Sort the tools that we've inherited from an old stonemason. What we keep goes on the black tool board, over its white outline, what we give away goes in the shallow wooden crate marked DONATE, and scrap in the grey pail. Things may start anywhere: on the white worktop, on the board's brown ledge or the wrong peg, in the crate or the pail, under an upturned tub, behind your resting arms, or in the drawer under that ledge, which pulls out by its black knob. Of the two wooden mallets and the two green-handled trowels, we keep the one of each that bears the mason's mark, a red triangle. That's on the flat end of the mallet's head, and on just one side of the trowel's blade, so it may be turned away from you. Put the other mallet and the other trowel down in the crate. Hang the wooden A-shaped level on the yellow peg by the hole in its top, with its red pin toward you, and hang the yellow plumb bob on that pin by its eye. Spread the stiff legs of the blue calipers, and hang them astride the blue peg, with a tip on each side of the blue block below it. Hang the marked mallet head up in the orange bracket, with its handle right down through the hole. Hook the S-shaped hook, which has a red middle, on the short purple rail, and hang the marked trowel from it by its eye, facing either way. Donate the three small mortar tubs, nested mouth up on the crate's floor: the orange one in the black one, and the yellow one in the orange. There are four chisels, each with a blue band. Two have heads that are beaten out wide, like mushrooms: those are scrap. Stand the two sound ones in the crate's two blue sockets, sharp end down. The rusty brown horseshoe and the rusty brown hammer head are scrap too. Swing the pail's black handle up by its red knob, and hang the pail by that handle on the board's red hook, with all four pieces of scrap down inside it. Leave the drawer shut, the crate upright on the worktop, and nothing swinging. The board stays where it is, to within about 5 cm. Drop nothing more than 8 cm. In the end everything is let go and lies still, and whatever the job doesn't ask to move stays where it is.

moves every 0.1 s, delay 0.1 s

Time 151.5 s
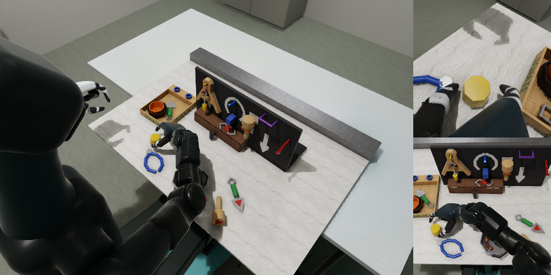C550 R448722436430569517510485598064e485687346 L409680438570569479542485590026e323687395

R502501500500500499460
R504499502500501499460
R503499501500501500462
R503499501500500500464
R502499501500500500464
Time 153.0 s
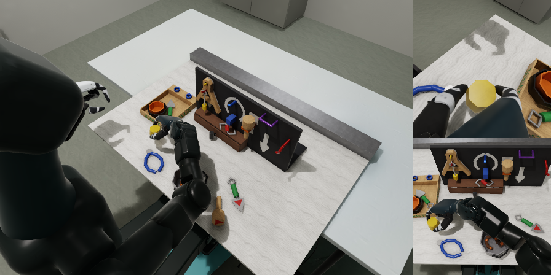C550 R447711435430570517509485599041e489684347 L409680438570569479541485590026e323687395

R507490494501500508490
R515479489503501516490
R524474486505503519490
R527480483504504519490
R526479481505503519490
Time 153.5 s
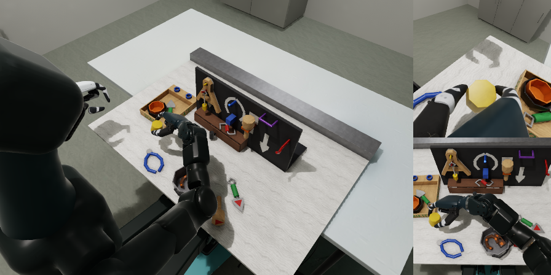C550 R451701433418553521513482597041e494687342 L409680438570569479541485590026e323687395

R526478480506503519490
R526477480507503518490
R525478480508503518490
R525477479508504518490
R524477479508504518490
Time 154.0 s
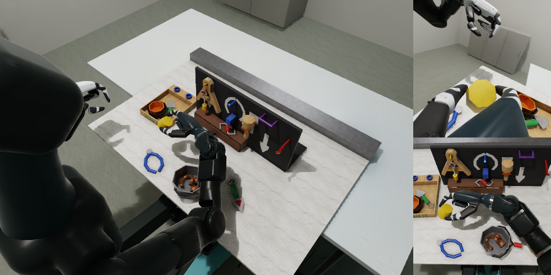C550 R463686424407521529524476594041e499695332 L409680438570569479541485590026e323687395

R525476480509504518490
R525475481509505518490
R524475481509505517490
R523475480510505517490
R519479483508504514490
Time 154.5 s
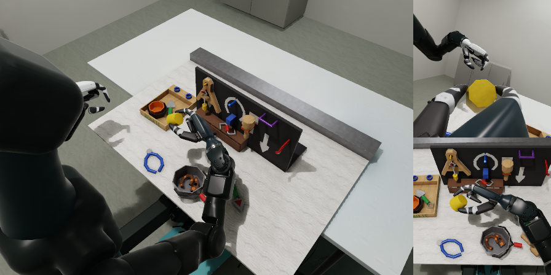C550 R474671415407487535538471588041e499702323 L409680438570569479541485590026e323687395

R516484486507503511490
R509493492504502506490
R504499497501501503490e493505499
hold
hold
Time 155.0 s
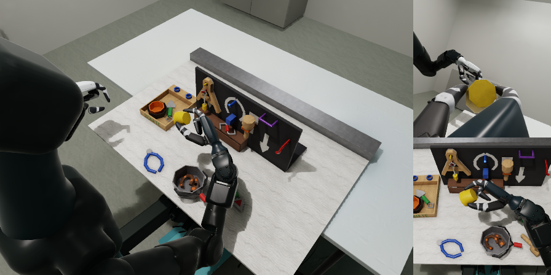C550 R481665410411472537545469584041e497705320 L409680438570569479541485590026e323687395

R496503500
R497503500
R498502500
hold
hold
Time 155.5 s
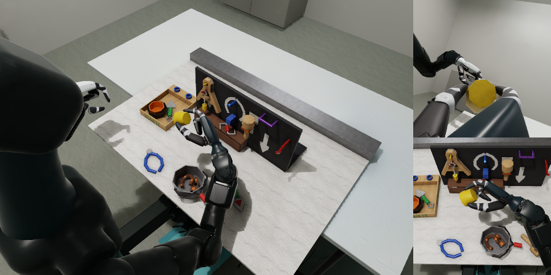C550 R480665410412472537545470584041e496706320 L409680438570569479541485590026e323688395

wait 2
L510500493496503494507
L520499486491505488507
L525499483488506485508
L525498484487505484506
L524498484486504484508
L524499484485503485507
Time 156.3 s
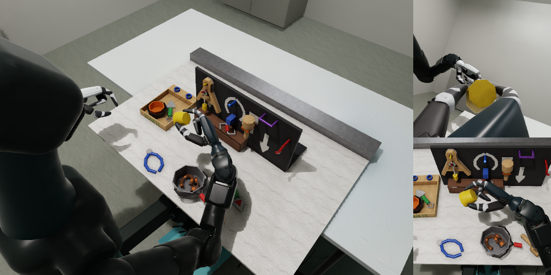C550 R480665410411472537545470584041e496706320 L417679431579550464547490588032e329695393

L523499485484503486508
L521500485484503488507
L519504486484503491508
L518506485484503491507
L519504485483502491508
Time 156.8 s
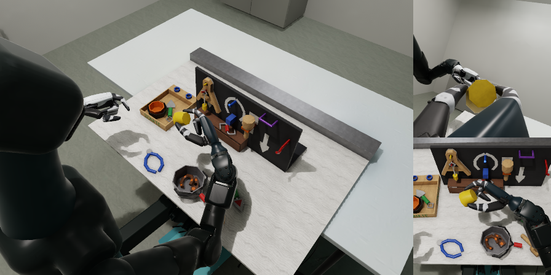C550 R480665410411472537545470584041e496706320 L429677423584519450551501586039e331698393

L519502485482502490507e503502501
L519503484482503492508
L520502485482503492507
L521500484482502492508
L521500484482502492506
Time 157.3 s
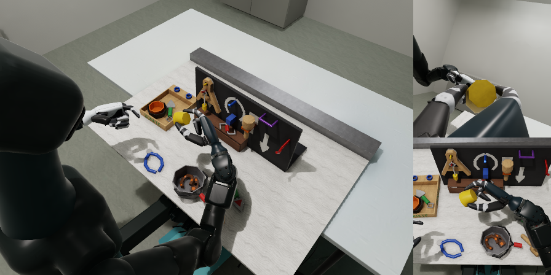C550 R480665410411472537545470584041e496706320 L438677416583489445556519581046e334700393

L521500483482503493508
L522500483481503494507e514506505
L522500483481504495508e515504508
L522499482481504495507
L523498482481504496509
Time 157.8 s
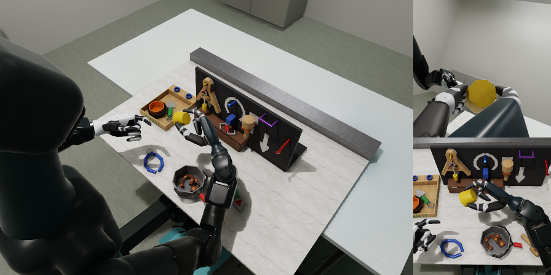C550 R480665410411472537545470584041e496706320 L447677408578463450562538569053e341703395

L524498481481504496508e522508506
L524498480481504498508
L524497480481504498506
L525496479481505499505
L526497480481505501500e528503511
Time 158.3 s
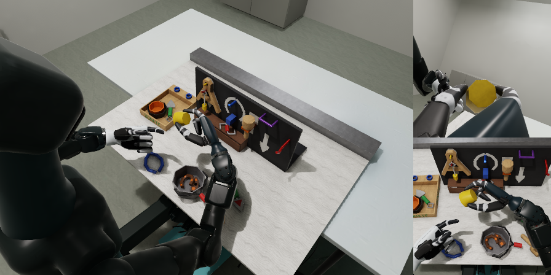C550 R480665410411472537545470584041e496706320 L458676400574444462567555550059e352708396

L527497480482505503500e531500515
L528495480483505503500
L527494483483504505500
L527492486483502507500e539492521
L519490502490501505500e523480531
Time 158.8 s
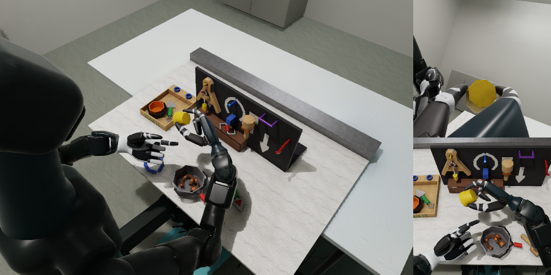C550 R480665410411472537545470584041e496706320 L470676392577440477564573524059e367709400

L512489512497501503500
L505494518
L503496517e495478522
L501498516e491476523
L501500515
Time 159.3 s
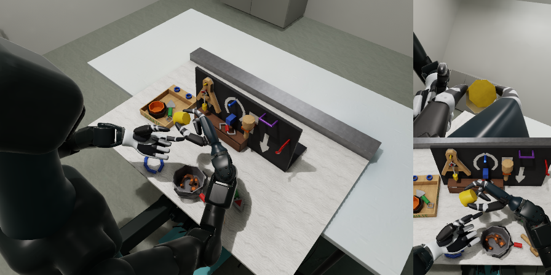C550 R480665410411472537545470584041e496706320 L475671396578441481562576518059e372701411

L500500512
L500499510e494483513
L500500510e494482514
L500501510
L501501510
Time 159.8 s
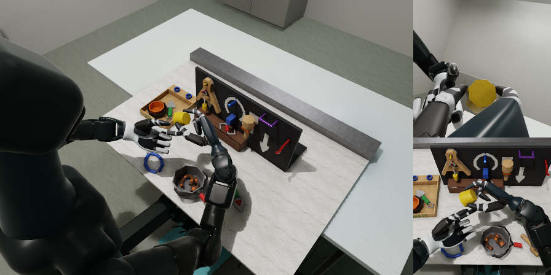C550 R480665410411472537545470584041e496706320 L475670400578441480562576519059e369694417

L500500507
L500501504
L500502502e498494504
L500502502e498494504
L500502502
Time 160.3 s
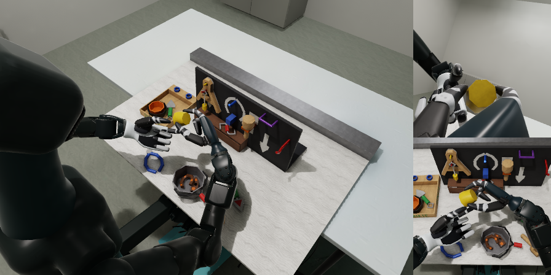C550 R480665410411472537545470584041e496706320 L475670402578441480562576519060e368692419

L500502501
hold
hold
L502500507498500500500
L503499512
L503498513
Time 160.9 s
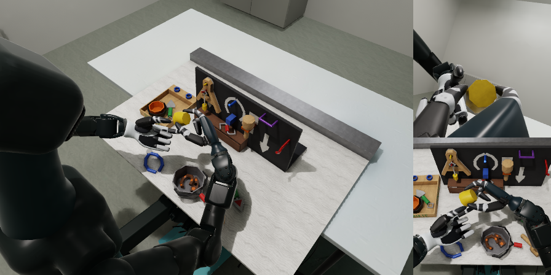C550 R480665410411472537545470584041e496706320 L475671403579441481561577517060e368691420

L503497511500499499500
L502498508
L502498507e499491506
L502498507499500499500e498489507
L501498506
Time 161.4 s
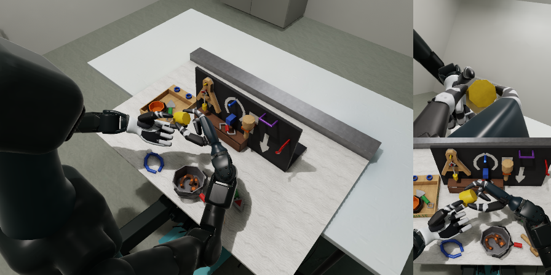C550 R480665410411472537545470584041e496706320 L477670408578440482562576517060e368688421

L501499504
L501499504
L501499503
L501499502
L500499500500501500460
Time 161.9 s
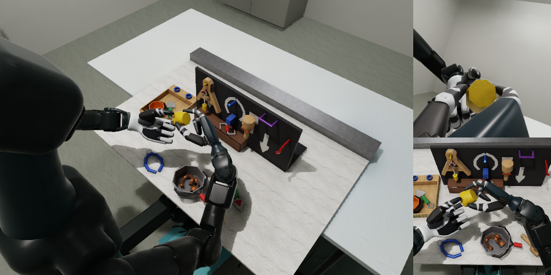C550 R480665410411472537545470584041e496706320 L477669410578440483562576517060e368686422

L500499499500501500460
L500499500500500500460
L500499499500500500460
L500499499500500500460
L500500500500500500460
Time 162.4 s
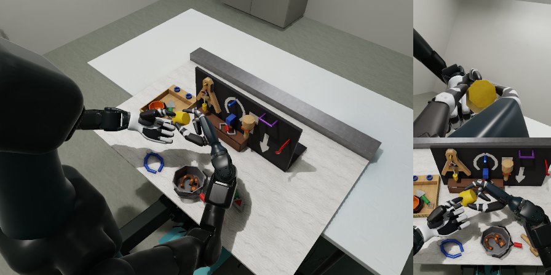C550 R480665410411472537545469584041e496706320 L477669410578440483562576516045e368686422

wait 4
R501500500500500500518
R501500500500500500518
R500501500500500500515
R500500500500500500506
hold
hold
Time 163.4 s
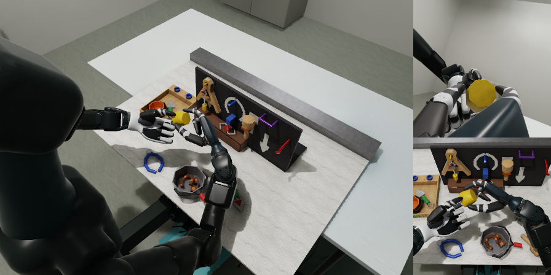C550 R480665410411472537545470584048e497706320 L477669410578440483562576516045e368686423

hold
R507495497
R513489495
R517485493
R519483492
R519482491
R519483491
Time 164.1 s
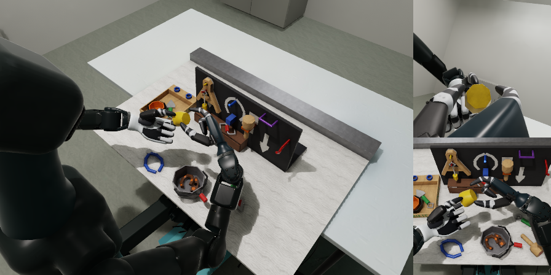C550 R486662407412471537545471584048e500704319 L477669410578440483562576516045e368686423

R512488494
R505494498
R501497499
R500498499
R500498499
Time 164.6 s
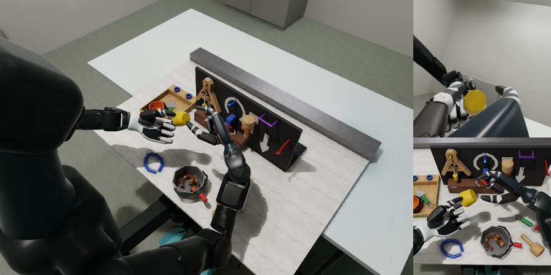C550 R490658406412472537545470584048e503702318 L477669410578440483562576516045e368686423

R500498499
R500498500
hold
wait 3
R509502488500500499500 L498502505505499499490
R518504476500501497500 L495504511510498498490
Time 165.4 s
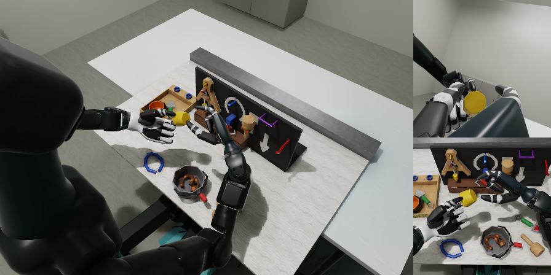C550 R490658405411472536544470584048e504702318 L477669410578440482563576517045e367686423

R526506469500503496500 L493506514513498498490
R519507479499503497500 L495508510508499500490
R518508479499503497500 L495508510507499500490
R520507474499503496500 L495507511510498499490
R524508469499504496500 L493509514512497500490
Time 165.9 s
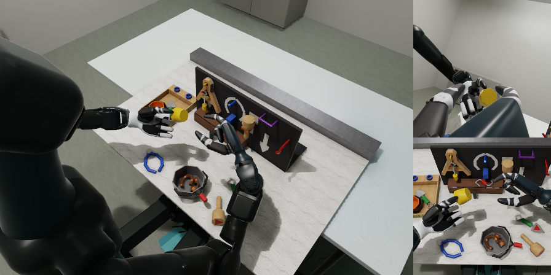C550 R497658395411477538544467583048e509702309 L475670415576440474565569532045e364685423

R519507479499504497500e504504481 L495507509507499500490e493493502
R518508478498504497500 L495507509508499501490e493492503
R519507474498504497500 L495506511511499501490
R523509469497505496500 L494505514513499500490
R518507479497504497500 L496503510508499500490
